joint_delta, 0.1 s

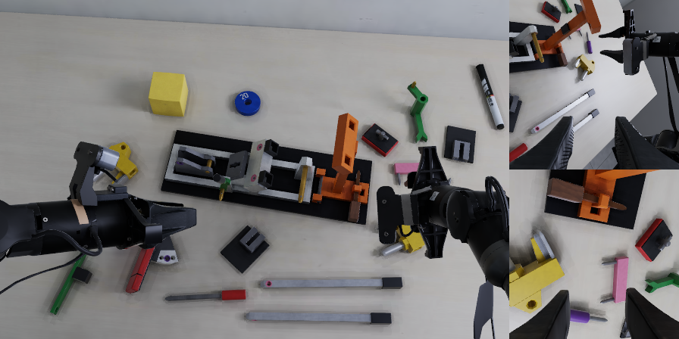R joints 10 88 -51 6 31 -96, 342 -233 120, 43 12 -89, 88 15 45, 39. L joints -7 61 -48 -61 60 26, 218 104 296, 34 -80 -49, -37 -59 72, 31. Camera -1 -14 951, 40 4 -91, 10 -99 0

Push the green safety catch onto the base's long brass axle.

R433552430614533464501 L500500500500500500501
